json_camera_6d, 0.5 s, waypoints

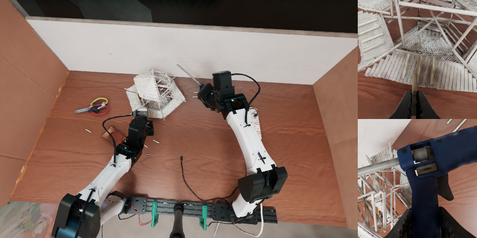R 99 -107 759, -36 -23 90, 64 64 42, 23. L -165 0 820, 2 -55 83, 100 2 -1, 3. Camera 914, 0 -40 -92
{"right": {"position": [0.099, -0.107, 0.759], "rotation": [0.679, -0.729, 0.085, 0.640, 0.645, 0.417], "gripper": 0.023}, "left": {"position": [-0.165, 0.000, 0.820], "rotation": [0.009, -0.833, -0.553, 1.000, 0.020, -0.014], "gripper": 0.003}}

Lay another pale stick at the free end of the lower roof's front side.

{"right": {"position": [0.099, -0.107, 0.759], "rotation": [0.679, -0.730, 0.085, 0.640, 0.644, 0.418], "gripper": 0.000}, "left": {"position": [-0.134, -0.013, 0.832], "rotation": [0.083, -0.829, -0.553, 0.990, 0.132, -0.048], "gripper": 0.000}}
